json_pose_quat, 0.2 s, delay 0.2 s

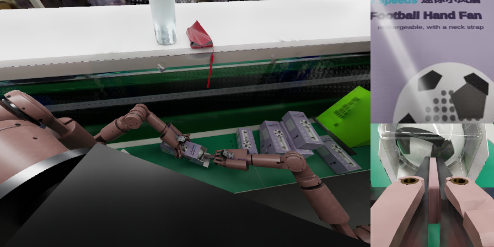R 314 -1 96, 2 82 -57, 100 -3 0, 0. L 316 82 86, -1 -70 -72, -100 1 0, 78. Base. Head 20 53. Camera 57 22 681, 57 21 -79, 33 -94 -1
{"right": {"position": [0.314, -0.001, 0.096], "rotation": [0.322, -0.636, -0.619, -0.330], "gripper": 0.000}, "left": {"position": [0.316, 0.082, 0.086], "rotation": [0.269, 0.651, -0.659, 0.264], "gripper": 0.078}, "base": [0.000, 0.000, 0.000], "head": [0.341, 0.918]}

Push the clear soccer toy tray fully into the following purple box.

{"right": {"position": [0.314, 0.031, 0.100], "rotation": [0.323, -0.635, -0.620, -0.330]}, "left": {"position": [0.316, 0.083, 0.086], "gripper": 0.075}, "head": [0.339, 0.918]}
